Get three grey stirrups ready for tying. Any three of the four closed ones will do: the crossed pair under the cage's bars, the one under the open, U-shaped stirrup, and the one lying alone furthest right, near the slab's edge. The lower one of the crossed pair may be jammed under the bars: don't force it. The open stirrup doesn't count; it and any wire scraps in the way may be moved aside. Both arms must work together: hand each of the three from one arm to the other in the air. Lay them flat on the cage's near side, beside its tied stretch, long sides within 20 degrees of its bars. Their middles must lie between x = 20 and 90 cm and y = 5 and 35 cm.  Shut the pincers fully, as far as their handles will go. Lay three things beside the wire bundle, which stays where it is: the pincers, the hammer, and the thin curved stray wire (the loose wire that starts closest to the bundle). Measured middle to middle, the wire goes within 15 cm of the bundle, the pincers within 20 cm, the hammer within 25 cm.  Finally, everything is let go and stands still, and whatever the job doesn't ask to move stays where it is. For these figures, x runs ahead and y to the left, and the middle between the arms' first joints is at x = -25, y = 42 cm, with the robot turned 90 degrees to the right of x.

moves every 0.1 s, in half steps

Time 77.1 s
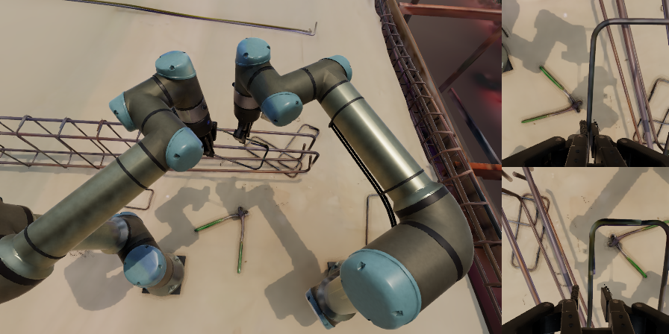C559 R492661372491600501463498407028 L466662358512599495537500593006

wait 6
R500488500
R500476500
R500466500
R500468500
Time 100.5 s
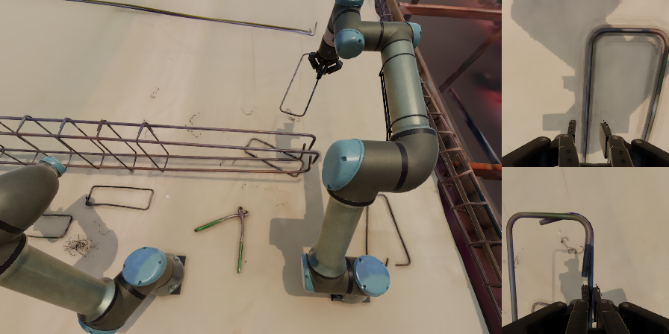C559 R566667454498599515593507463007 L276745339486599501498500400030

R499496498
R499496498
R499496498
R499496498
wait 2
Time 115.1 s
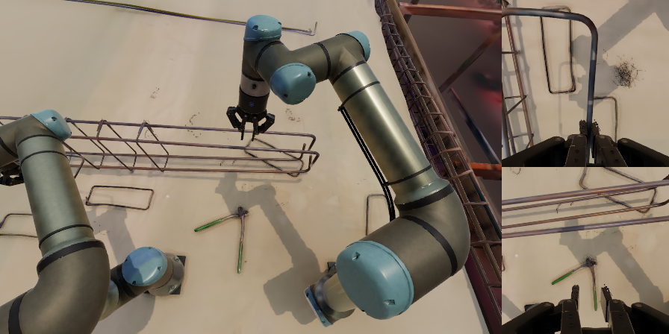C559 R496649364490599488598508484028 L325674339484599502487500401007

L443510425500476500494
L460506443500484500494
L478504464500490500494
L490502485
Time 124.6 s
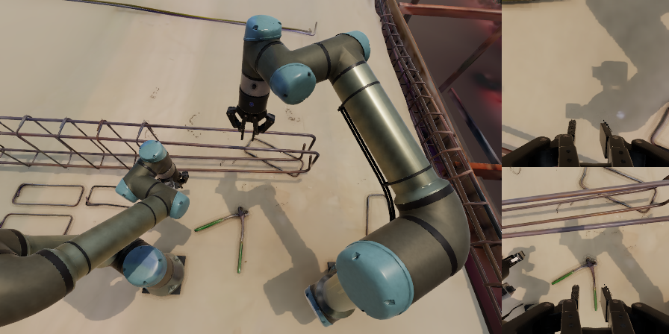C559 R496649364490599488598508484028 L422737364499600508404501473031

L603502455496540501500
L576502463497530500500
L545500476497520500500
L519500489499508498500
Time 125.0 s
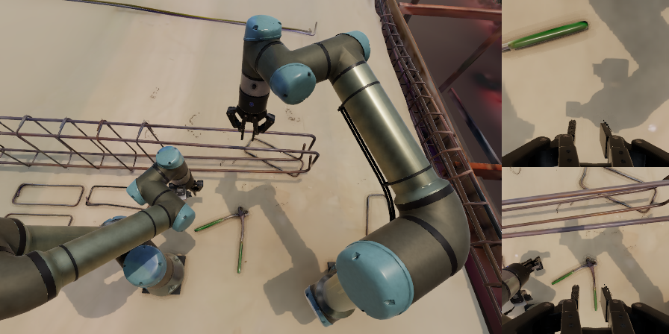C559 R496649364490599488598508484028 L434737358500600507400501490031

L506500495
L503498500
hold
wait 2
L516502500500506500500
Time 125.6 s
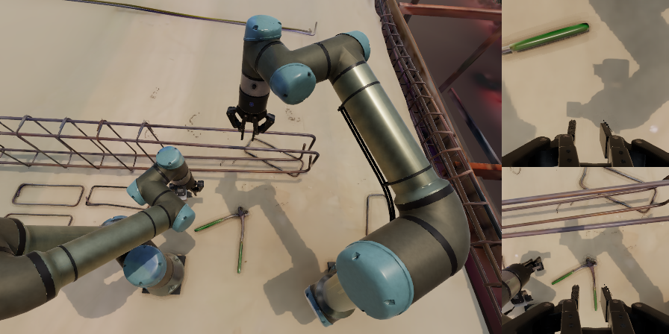C559 R496649364490599488598508484028 L435737357501600507400501491031

L554506496498522501500
L609514487496542501500
L656520471494558502500
L679528449494566502500
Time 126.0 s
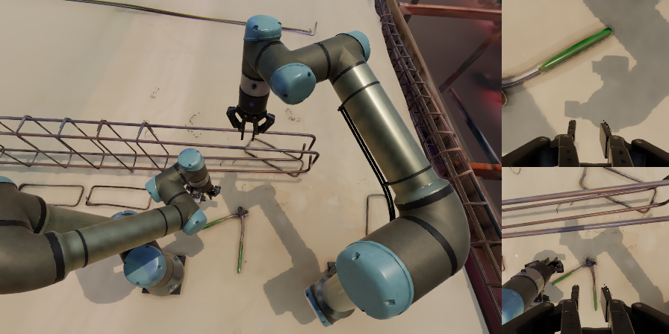C559 R496649364490599488598508484028 L456740354501600504402500518031

L684532429494570502500
L665534416494566502500
L631530419494554502500
L582520442497536503500
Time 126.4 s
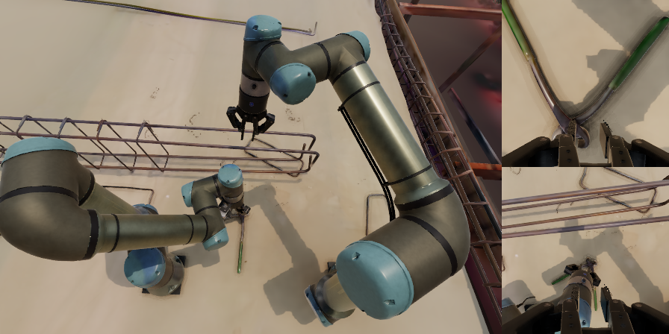C559 R496649364490599488598508484028 L484746340500600500416500554031

L537508472498516501500
L510502494
hold
hold
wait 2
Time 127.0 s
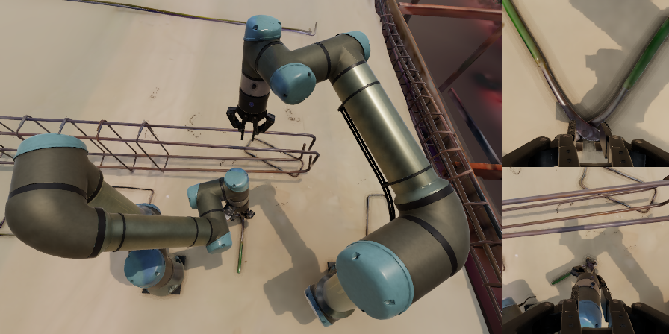C559 R496649364490599488598508484028 L486746338500600500418500557031

L499508498500500500540
L497516497500500500540
L495522497500500500540
L495520497500500500540
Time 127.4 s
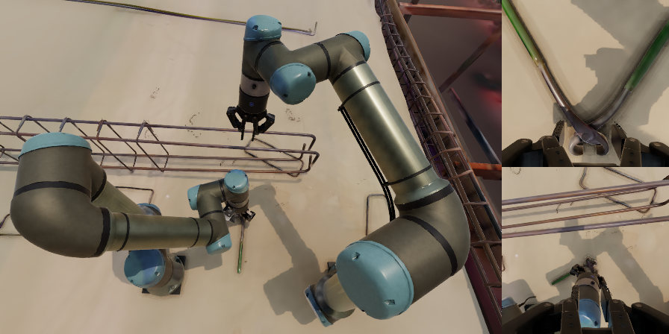C559 R496649364490599488598508484028 L486749338500600500418500557064

L495518497500500500530
L496518495500500500518
L496516495500500500505
L495514497
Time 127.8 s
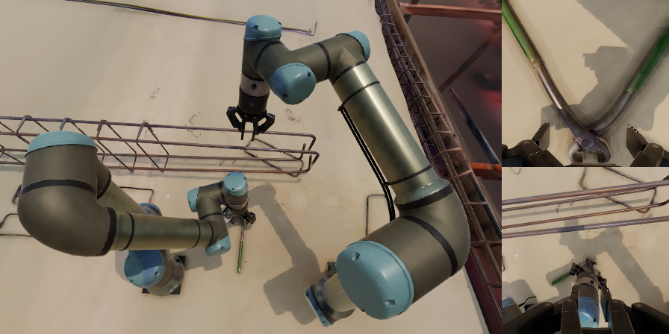C559 R496649364490599488598508484028 L486751337501600500418501557087

L495512497
L496512498
L497510497
L497510497
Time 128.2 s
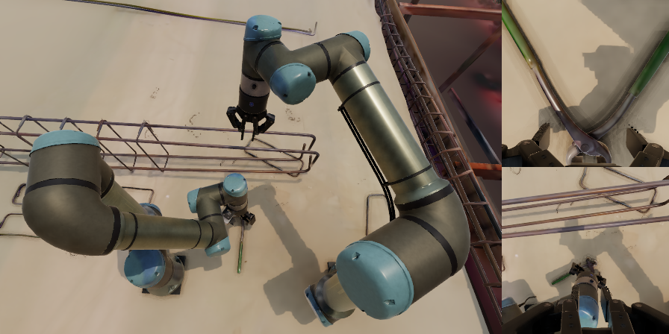C559 R496649364490599488598508484028 L486753337501600500418501557087

L496510498
L496508498
L496508498
L496506498
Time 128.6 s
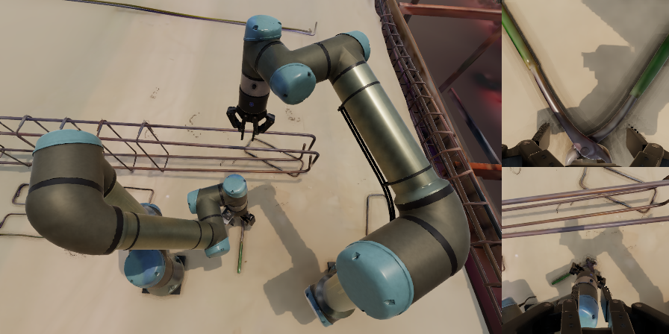C559 R496649364490599488598508484028 L485754337501600500418501557087

L496508498
L497506497
L497508497
L497506497
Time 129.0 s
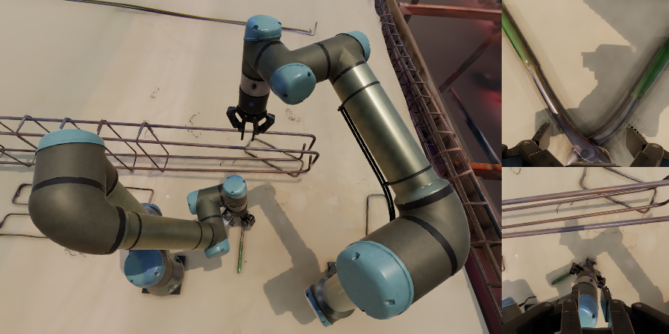C559 R496649364490599488598508484028 L485755336501600500418501557087

L496508498
L496508498
L496508498
L496506498
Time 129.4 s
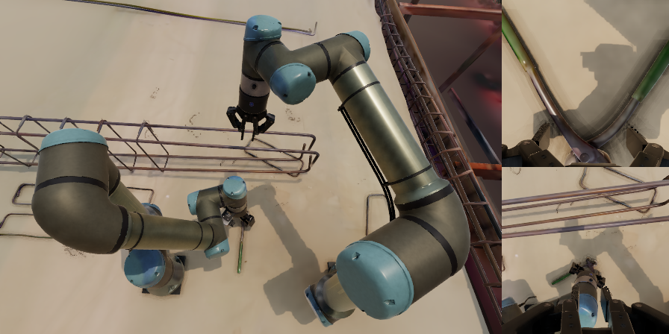C559 R496649364490599488598508484028 L485756336501600500418501557087

L499504498
hold
hold
hold
hold
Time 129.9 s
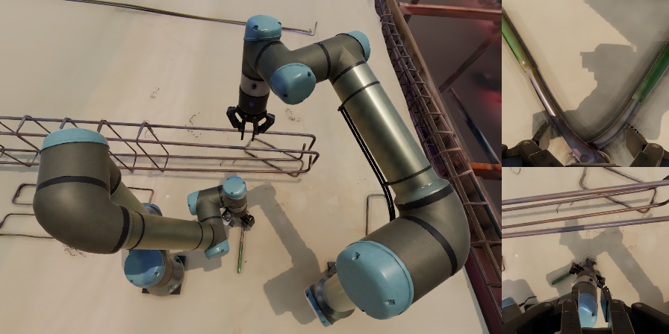C559 R496649364490599488598508484028 L485757336500600500418500557087

L499498498500502500460
L497494500500502500460
L497492500500502500460
L498492501501500502467
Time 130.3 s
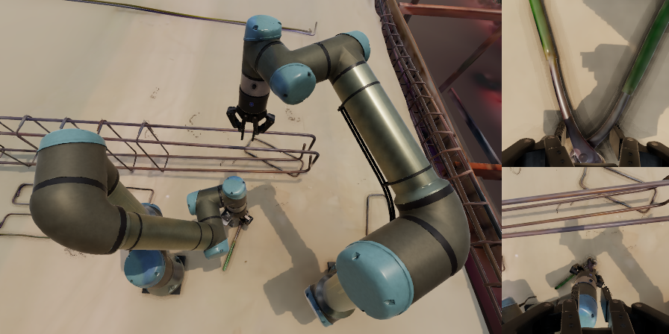C559 R496649364490599488598508484028 L485756336500600500419500558050

L501496502500500500483
L503496500500500500492
hold
hold
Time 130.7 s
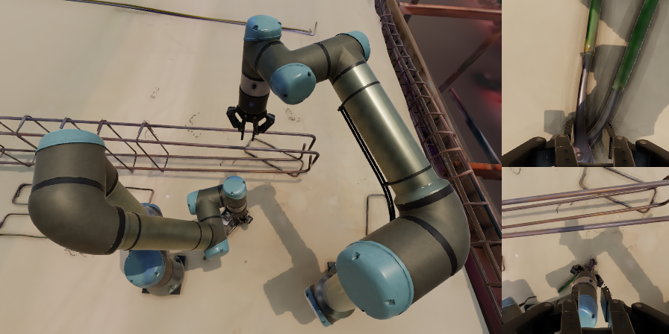C559 R496649364490599488598508484028 L485756336500600500419500558037

hold
hold
L493500495500504500529
L487500488500508500529
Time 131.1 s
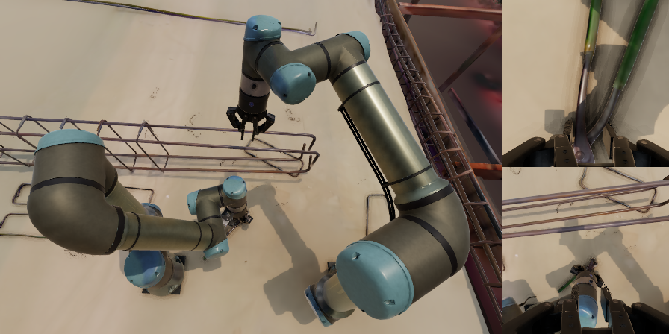C559 R496649364490599488598508484028 L484755336500600500419500559045

L480500483500512500528
L483500483500512500515
L483500486500512500500
L484502487498510501500
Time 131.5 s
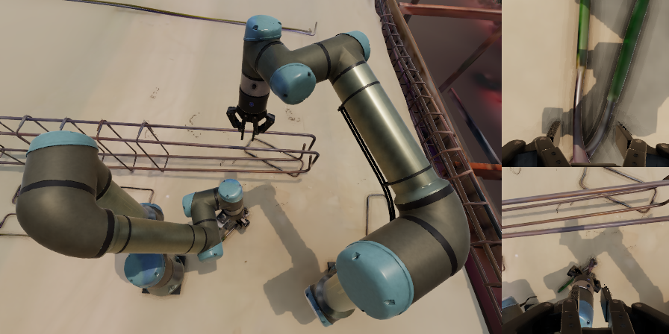C559 R496649364490599488598508484028 L481755333500600500424500565067

L487502490500508500500
L489502491500506500500
L489500491500506500500
L491500492500506500500
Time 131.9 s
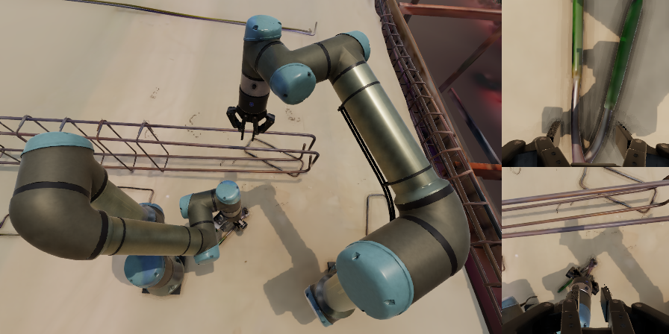C559 R496649364490599488598508484028 L480755332500600500426500567067

L491502492500506503500
L491502492500506500500
L491502492
L492500494500504500500
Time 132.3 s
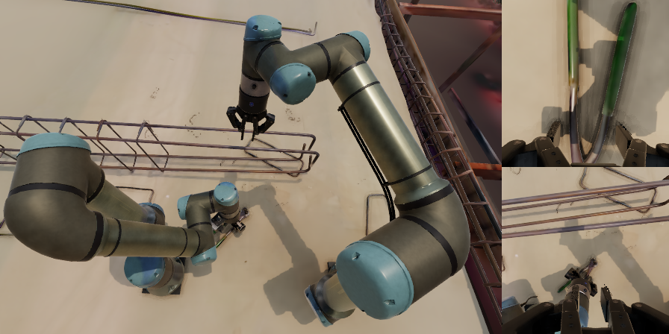C559 R496649364490599488598508484028 L478755330500600500428500570067

L495500494
L493500495500504500500
L496500495
L493502495500504500500
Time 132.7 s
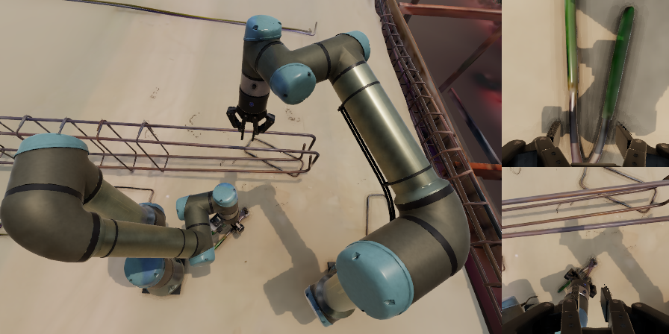C559 R496649364490599488598508484028 L478755329500600500430500571067

L495502497
L493502495498504501500
L493502495
L493502495500504500500
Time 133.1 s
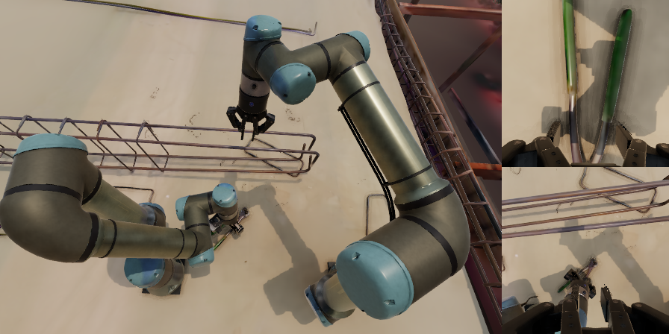C559 R496649364490599488598508484028 L477755329500600499431500573067

L493500495
L495500497501504502500
L493500495
L495502497500504500500
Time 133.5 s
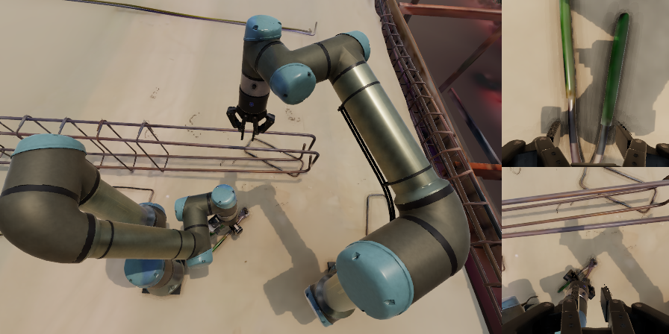C559 R496649364490599488598508484028 L476755328500600500432500574067

L497502497
hold
hold
hold
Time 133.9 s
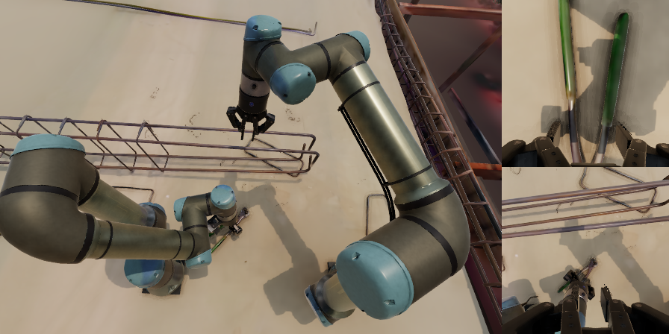C559 R496649364490599488598508484028 L476755328500600500433500574067

L497502500498500501460
L497500500500500500460
L498500501500500500460
L500500500500500500460
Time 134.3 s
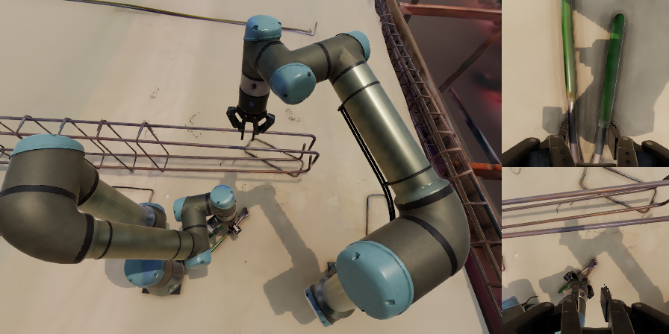C559 R496649364490599488598508484028 L476755328500600500433500574047

L501500502500500500460
L500500500500500500460
L500500500500500500460
hold
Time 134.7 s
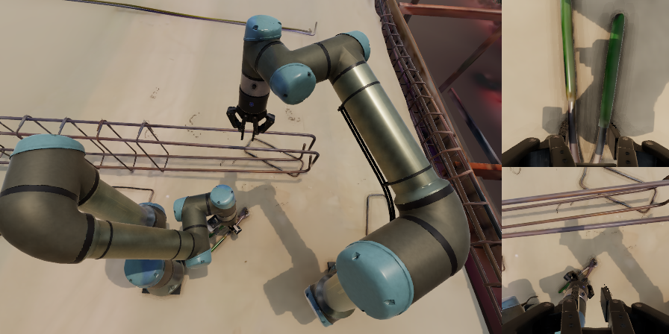C559 R496649364490599488598508484028 L476755328500600500433500574047

hold
hold
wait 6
L500488500
L500476500
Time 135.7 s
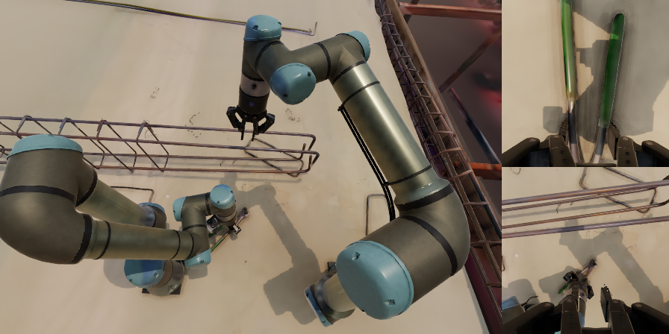C559 R496649364490599488598508484028 L475754328500600500433500574047

L503466500
L503466500
L503466500
L502466499
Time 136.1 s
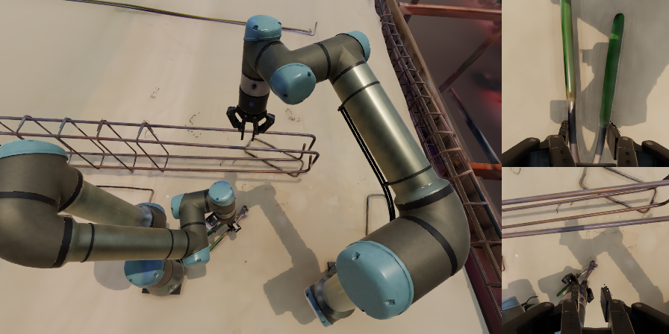C559 R496649364490599488598508484028 L475748328500600500433500574047

L502466499
L503470500
L503482500
L503492500
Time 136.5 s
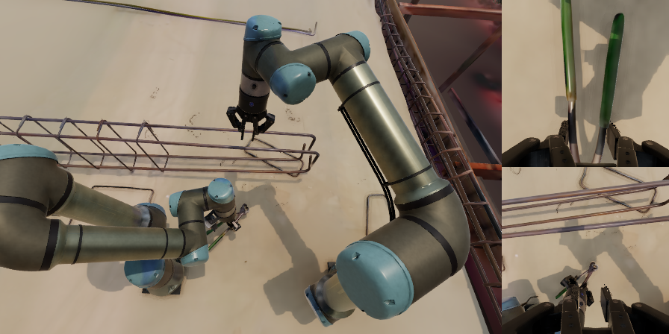C559 R496649364490599488598508484028 L475744327500600500433500574047

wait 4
L498498504
L489498512500492500490
L477496525500484500490
L461492538500472500490
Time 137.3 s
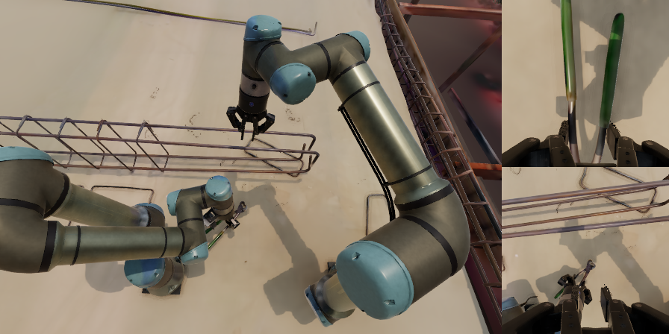C559 R496649364490599488598508484028 L473743330500600500429500570047

L448490547500464500490
L433488554500456500490
L418486558500450500490
L402482561501442502490
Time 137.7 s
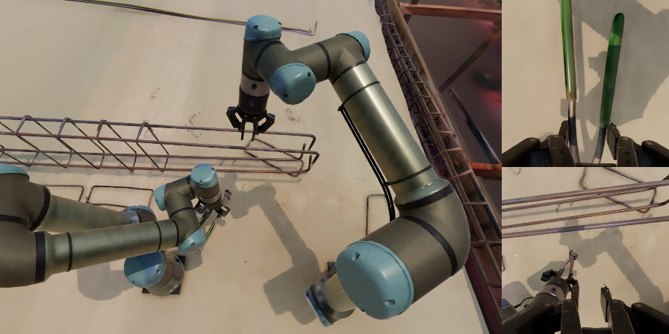C559 R496649364490599488598508484028 L460741340500600500412500547047

L390482559501436502490
L378480553500432500490
L367480544500428500490
L358478530500424500490
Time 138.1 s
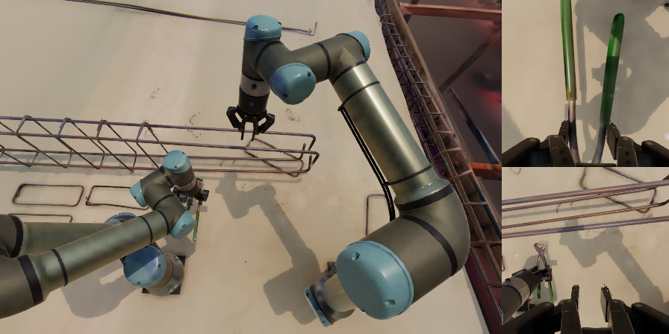C559 R496649364490599488598508484028 L437737349500600500400500504047

L349480517500420500490
L345480502502418499490
L345480486502418499490
L348480468500418500490
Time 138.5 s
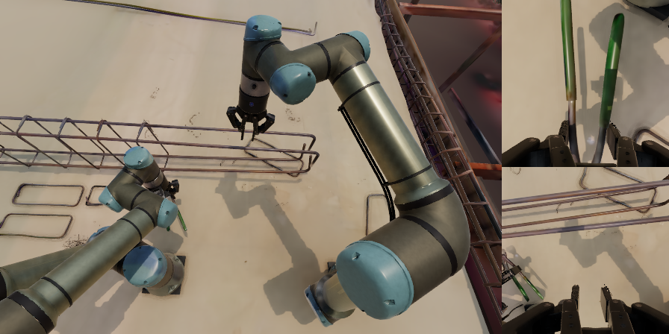C559 R496649364490599488598508484028 L409733349500600500411500454047

L351480453500416500490
L360480440501416502490
L371480428501420502490
L384482417500422500490
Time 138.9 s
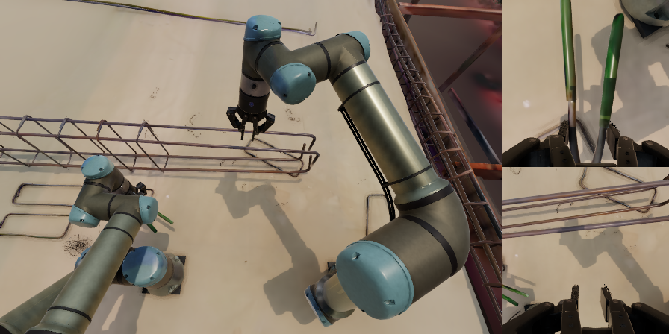C559 R496649364490599488598508484028 L383730337499600500447500415047

L399484410500424500490
L414484407500428500490
L427486407500434500490
L440486410500438500490
